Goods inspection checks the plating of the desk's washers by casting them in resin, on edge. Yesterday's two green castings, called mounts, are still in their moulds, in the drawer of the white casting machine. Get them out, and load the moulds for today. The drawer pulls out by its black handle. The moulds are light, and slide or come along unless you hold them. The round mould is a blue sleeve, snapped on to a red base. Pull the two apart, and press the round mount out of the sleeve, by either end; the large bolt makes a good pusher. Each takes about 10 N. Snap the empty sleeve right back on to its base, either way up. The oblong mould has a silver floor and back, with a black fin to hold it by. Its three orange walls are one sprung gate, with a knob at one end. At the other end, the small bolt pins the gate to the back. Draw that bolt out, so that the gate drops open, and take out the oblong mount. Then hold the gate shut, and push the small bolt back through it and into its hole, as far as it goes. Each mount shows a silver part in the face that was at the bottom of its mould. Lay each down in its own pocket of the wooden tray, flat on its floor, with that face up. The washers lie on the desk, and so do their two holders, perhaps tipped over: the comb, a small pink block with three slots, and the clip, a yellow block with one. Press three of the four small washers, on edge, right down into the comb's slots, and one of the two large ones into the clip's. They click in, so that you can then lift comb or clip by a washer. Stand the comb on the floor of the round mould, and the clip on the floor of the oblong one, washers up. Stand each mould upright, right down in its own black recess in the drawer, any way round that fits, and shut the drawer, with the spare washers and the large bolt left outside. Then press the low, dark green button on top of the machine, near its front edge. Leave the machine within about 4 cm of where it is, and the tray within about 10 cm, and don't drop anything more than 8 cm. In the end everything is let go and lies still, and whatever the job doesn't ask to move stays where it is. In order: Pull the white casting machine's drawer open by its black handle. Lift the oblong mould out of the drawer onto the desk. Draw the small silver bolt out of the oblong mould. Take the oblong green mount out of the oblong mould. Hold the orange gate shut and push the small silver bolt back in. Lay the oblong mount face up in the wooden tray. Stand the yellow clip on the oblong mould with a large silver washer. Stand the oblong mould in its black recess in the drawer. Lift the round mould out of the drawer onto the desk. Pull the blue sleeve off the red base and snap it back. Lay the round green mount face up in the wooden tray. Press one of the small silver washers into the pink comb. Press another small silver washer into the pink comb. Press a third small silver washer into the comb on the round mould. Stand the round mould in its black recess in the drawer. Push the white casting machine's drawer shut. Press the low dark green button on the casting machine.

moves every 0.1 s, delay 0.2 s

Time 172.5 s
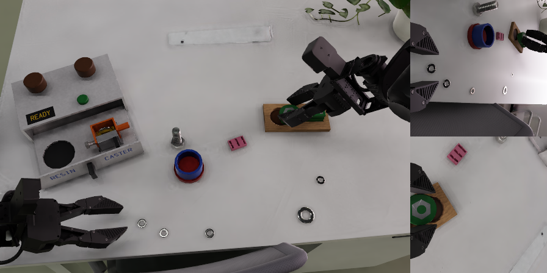C563 R548683364455586526549500587049e616599277 L456683297580557521530493405041e379604218

L498506499504504502500
L499503500502502501500
hold
hold
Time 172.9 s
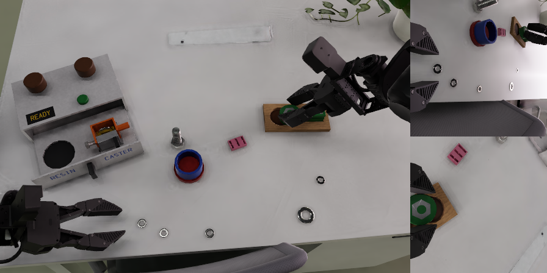C563 R548683364455586526549500587049e616599277 L455686297579558521526499403041e380606218

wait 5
R496502503 L512508502
R493503504 L521514504
R492503504 L521513502
R492505504 L515510503
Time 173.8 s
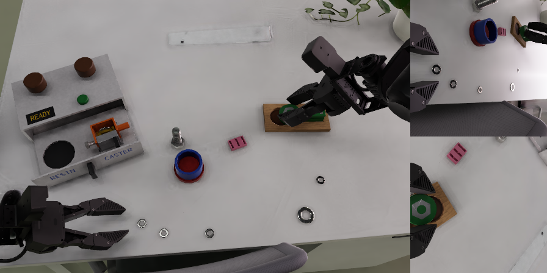C563 R547684365455586526550500587049e615599277 L458688298579558521525500403041e380608219

R491505505499501499490 L513509503
R493504503 L508506502
R495503502 L504503502
R499503502 L502503502
